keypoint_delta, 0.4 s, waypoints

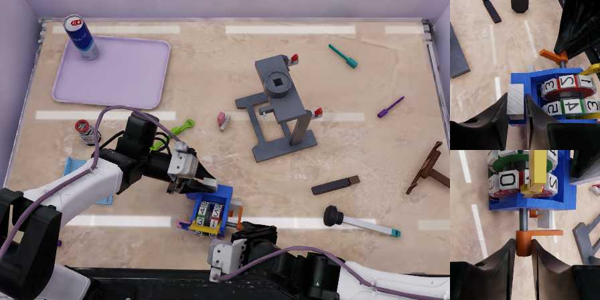R 23 838 147, -62 58 52, 16 -56 81, 19. L -47 811 244, 95 26 -19, -20 0 -98, 16. Camera 907, -2 93 37, 100 2 0

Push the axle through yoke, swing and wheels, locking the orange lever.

R480499503502486517497507487 L500500500503500515497500484
